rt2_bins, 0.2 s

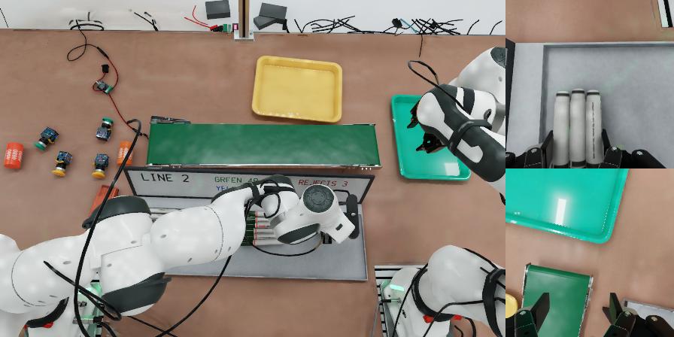R 412 -495 241, 0 1 -100, -98 -17 0, 70. L 198 -276 22, -2 -31 -95, -100 5 0, 52. Camera 7 3 1092, 34 -3 -94, -1 -100 3

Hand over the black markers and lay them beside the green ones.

0 128 128 128 128 128 128 53 128 127 128 128 128 128 67
